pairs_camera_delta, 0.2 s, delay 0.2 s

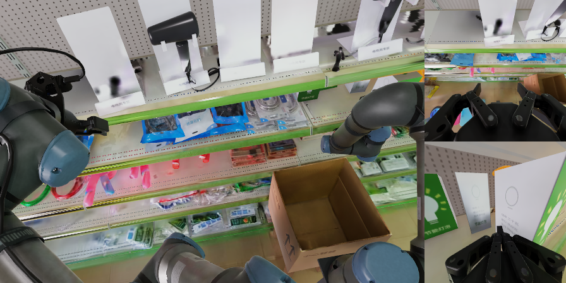R 731 -210 1157, 40 -58 72, 92 25 -31, 0. L -321 -16 660, 2 14 99, 98 -18 1, 88. Camera 914, -10 -61 -79

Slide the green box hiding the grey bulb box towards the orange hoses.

R: position x=+56 y=-9 z=+2 rotation rx=-0.1 ry=+0.1 rz=+0.0 grip=-1
